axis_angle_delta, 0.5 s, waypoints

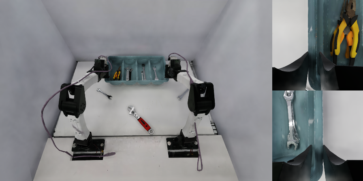R 512 -268 92, 74 1 -67, -1 -100 -3, 21. L 515 231 93, 74 -1 -67, 1 -100 2, 21. Camera -109 9 852, 53 -2 -85, -2 -100 1

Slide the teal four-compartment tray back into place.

right position: 1.0 -0.7 0.4; rotation: -0.95 -0.30 0.01 1.8; gripper: 0.0
left position: 1.0 -0.3 0.2; rotation: 0.92 -0.27 -0.27 0.9; gripper: 0.0
